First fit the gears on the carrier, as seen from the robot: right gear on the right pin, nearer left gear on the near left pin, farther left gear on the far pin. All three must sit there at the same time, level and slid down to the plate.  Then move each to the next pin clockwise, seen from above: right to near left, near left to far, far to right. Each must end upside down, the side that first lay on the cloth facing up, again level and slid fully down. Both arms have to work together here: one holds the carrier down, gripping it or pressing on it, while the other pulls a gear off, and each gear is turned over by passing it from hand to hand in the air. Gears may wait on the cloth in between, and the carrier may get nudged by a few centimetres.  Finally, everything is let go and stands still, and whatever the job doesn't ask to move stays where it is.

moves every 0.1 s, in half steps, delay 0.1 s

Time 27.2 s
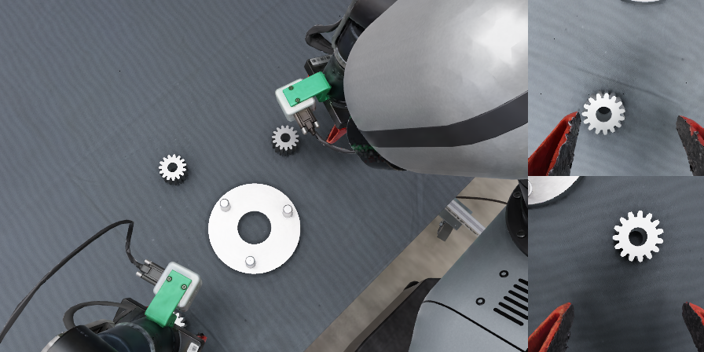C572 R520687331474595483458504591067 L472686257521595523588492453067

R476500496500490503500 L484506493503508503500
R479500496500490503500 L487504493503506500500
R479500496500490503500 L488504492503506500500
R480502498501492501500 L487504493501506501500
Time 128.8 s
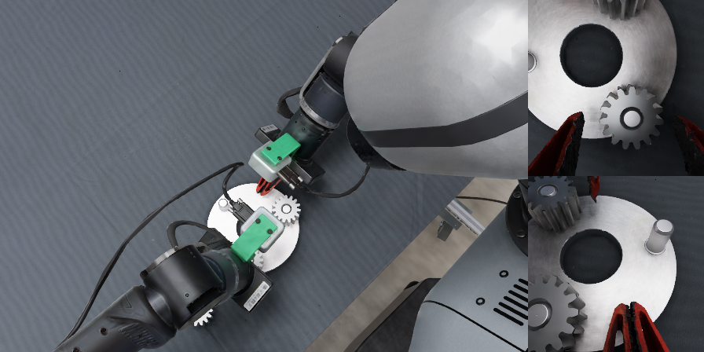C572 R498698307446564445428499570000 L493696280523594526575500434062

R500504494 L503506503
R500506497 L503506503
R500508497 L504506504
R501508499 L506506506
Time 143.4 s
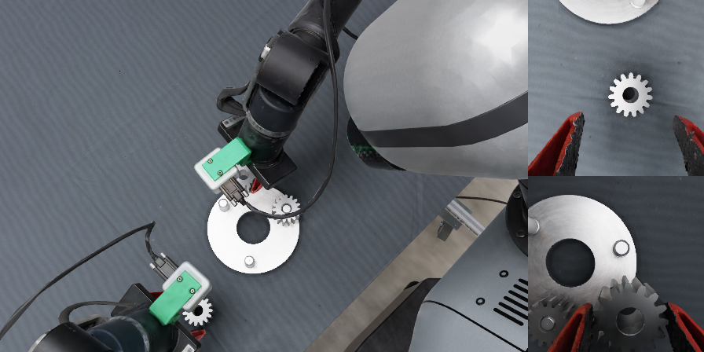C572 R492685309472594479437499578042 L473686261527592526575497434062

R497508494 L500512494
R497508494 L504510496499500504500
R497506494 L503510497
R498506493 L506508497500502503500
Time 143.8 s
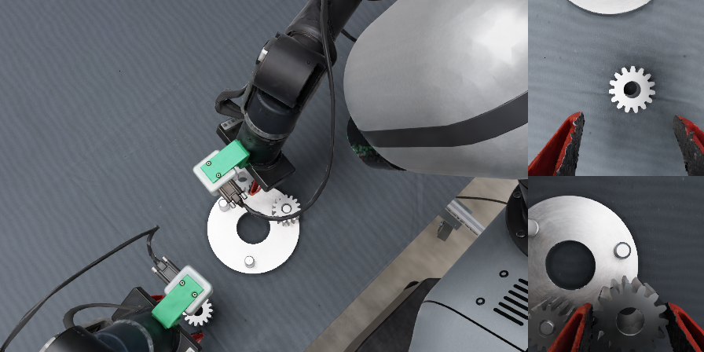C572 R492686308473594479437500578042 L472688260524594526575499434062

R498506496 L504506498
R498506496 L506506500
R497506497 L504506501
R497504494 L506506503
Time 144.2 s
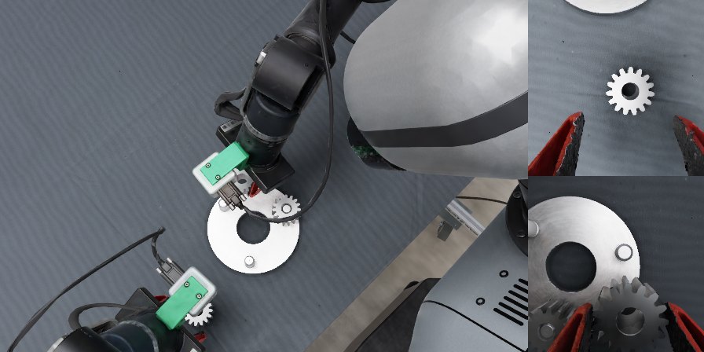C572 R492686308473594478437500578042 L473689260523594526574500433062

R496504496 L504506501
R497506494 L506508503
R496506496 L503508503
R497506494 L504508504
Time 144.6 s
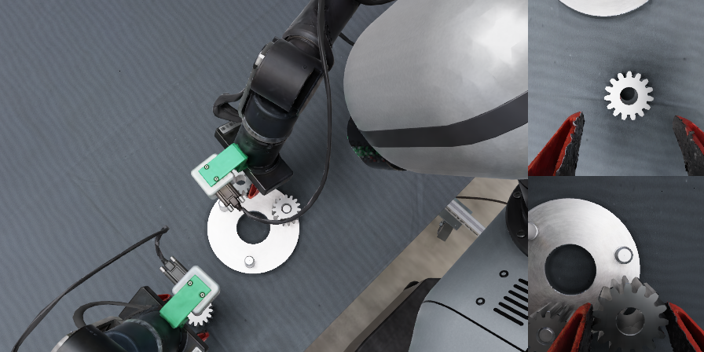C572 R491687307473594478437500578042 L474690260523594526574500433062

R497506494 L504506504
R498506496 L503508503
R497504497 L501506501
R497502497 L500504500
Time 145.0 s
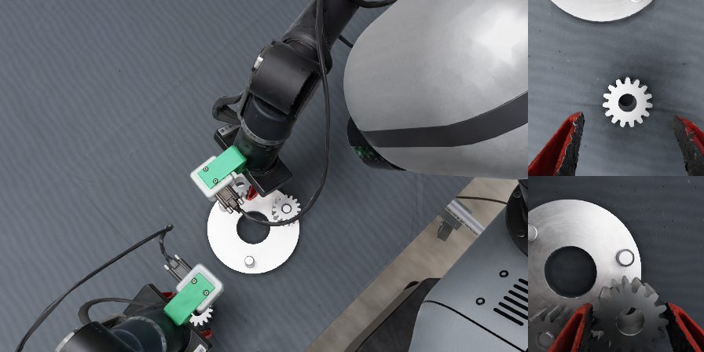C572 R491687307473594478437500578042 L475690261523594526574500433062

R497502497
L499504499
hold
hold
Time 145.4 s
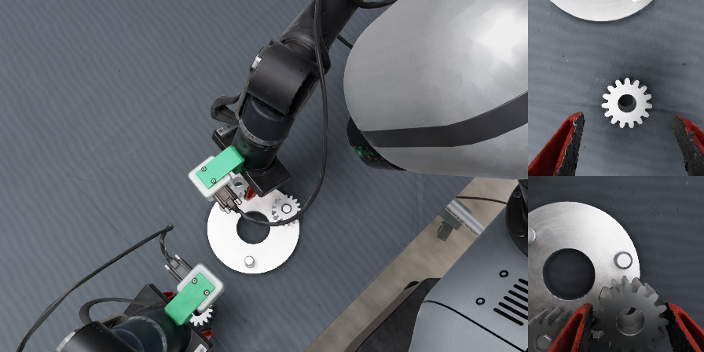C572 R490688307473594478437500578042 L475691261523594526574500433062

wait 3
R497502494 L501504501
R490502490 L501508501
R488502486 L503510503
R486502486 L503510503
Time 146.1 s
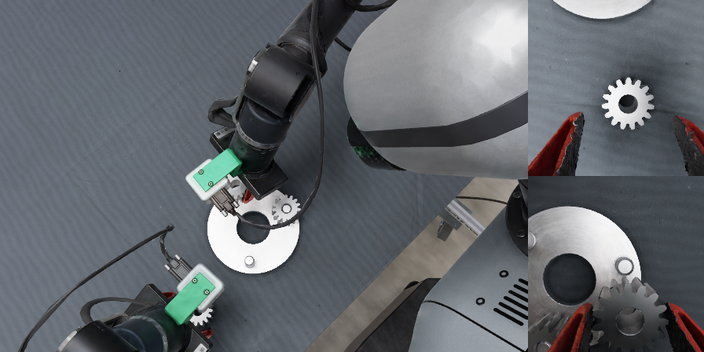C572 R490688306473594478438500578042 L475692261523594526574500433062

R487504485 L504510504
R488504486 L504510504
R487502488 L504510504
R486502489 L504510504
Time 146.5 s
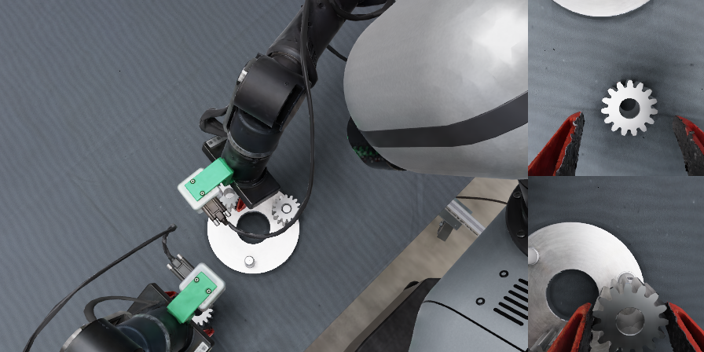C572 R487689303473594477437501578042 L475694262523594526574500433062

R488506492 L503510503
R493510493 L504510504
R497514497 L504510504
R500514500 L506508503
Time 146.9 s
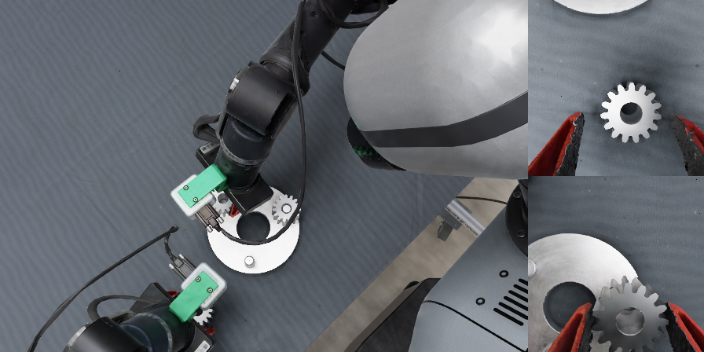C572 R485690301473594478437501578042 L475696262523594525574500433062

R500510500 L506504503
R500510500 L503504503
R500510500 L502504504
R500510500 L503506503
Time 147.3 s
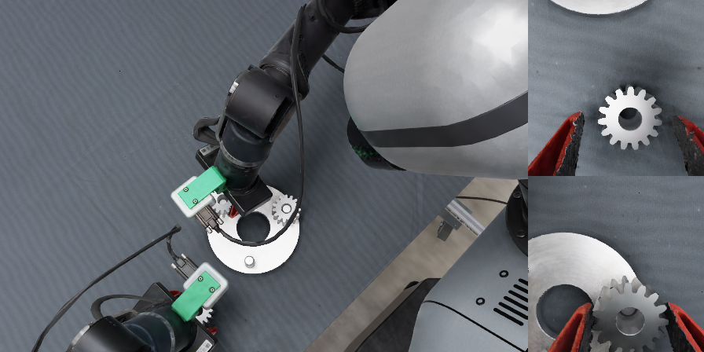C572 R485692302473594478438500578042 L476697262523594525574500433062

R500508500 L504504504
R501508499 L503504503
R500508500 L503502503
R500508500 L503502503
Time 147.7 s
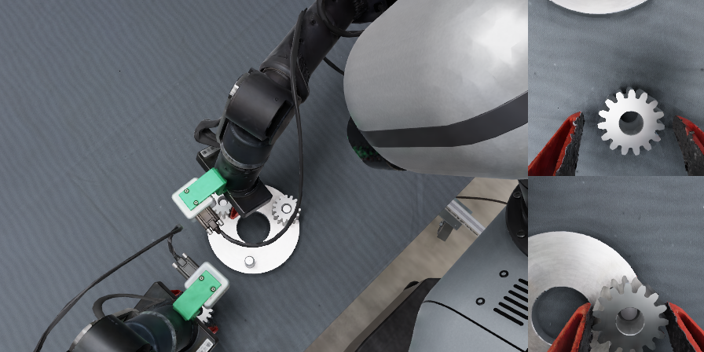C572 R485694302473594478438501578042 L476698262523594525574500433062

R501506499 L503502503
R500506500 L503504503
R500506500 L501504501
R500506500 L503502503
